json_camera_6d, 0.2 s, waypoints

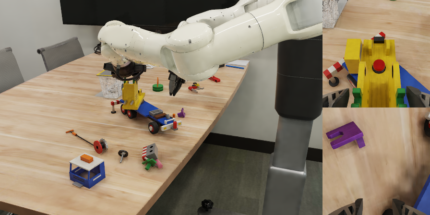R 43 -61 1291, -28 95 16, -50 0 -87, 21. L -119 -101 1184, 10 38 92, 99 5 -12, 49. Camera 529, -1 -93 -38
{"right": {"position": [0.043, -0.061, 1.291], "rotation": [0.822, 0.324, -0.469, -0.495, -0.001, -0.869], "gripper": 0.021}, "left": {"position": [-0.119, -0.101, 1.184], "rotation": [0.092, -0.925, 0.369, 0.991, 0.050, -0.124], "gripper": 0.049}}

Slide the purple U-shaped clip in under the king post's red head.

{"right": {"position": [0.050, -0.060, 1.296], "rotation": [0.561, 0.172, -0.810, -0.822, 0.006, -0.569], "gripper": 0.020}, "left": {"position": [-0.119, -0.101, 1.184], "rotation": [0.090, -0.919, 0.384, 0.992, 0.046, -0.121], "gripper": 0.048}}
